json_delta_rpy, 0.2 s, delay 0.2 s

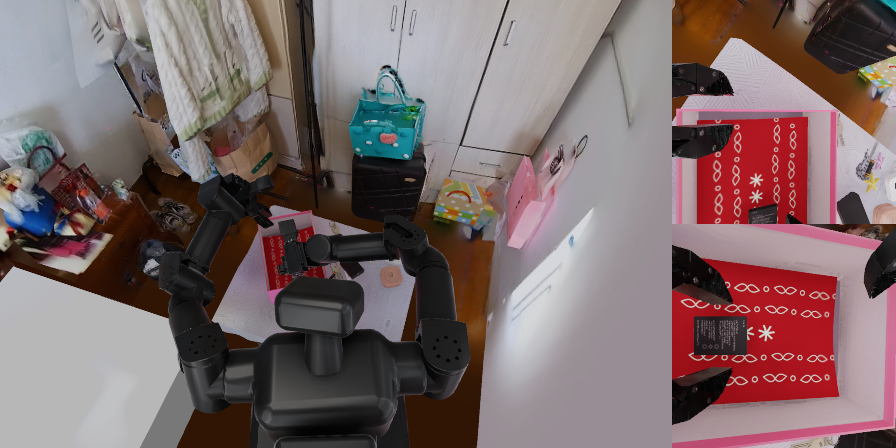R 438 98 46, 34 7 -94, 22 -98 1, 45. L 605 193 95, 9 -42 -90, -98 -19 -1, 2. Camera -184 -10 1304, 53 -2 -84, -3 -100 1

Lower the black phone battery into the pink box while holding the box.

{"right": {"position": {"x": 1.4, "y": 0.5, "z": -4.9}, "grip": 0.00}, "left": {"grip": 0.00}}
